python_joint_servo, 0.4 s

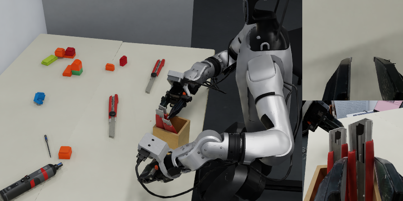R joints -34 -20 49 -13 36 19 9, 241 132 128, 28 95 -10, 95 -29 -6, 26. L joints 14 66 23 -9 -51 42 -27, 259 322 75, 71 -18 -68, -24 -97 1, 23. Camera 87 1010 819, 17 -79 -59, -98 -21 0
right.servo_j([-0.599, -0.349, 0.858, -0.222, 0.637, 0.340, 0.158])
right.gripper.move(0.026)
left.servo_j([0.243, 1.149, 0.404, -0.153, -0.888, 0.727, -0.463])
left.gripper.move(0.023)

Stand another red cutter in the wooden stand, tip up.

right.servo_j([-0.589, -0.346, 0.872, -0.217, 0.632, 0.337, 0.157])
right.gripper.move(0.009)
left.gripper.move(0.024)
